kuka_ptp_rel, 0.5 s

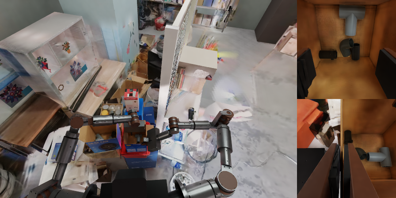R joints -9 58 10 -111 82 51 2, 329 -42 427, 4 71 -71, 100 -3 3, 3. L joints -28 97 29 -71 -130 71 -76, 418 14 418, 0 0 -100, -1 -100 0, 54. Camera -72 -57 1453, 62 -4 -78, -6 -100 0

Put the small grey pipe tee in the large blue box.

R: GRIP(0.0)
L: PTP_REL {A1 6.86, A2 -0.25, A3 4.75, A4 -2.82, A5 4.89, A6 -10.31, A7 -1.26}
L: GRIP(52.5)
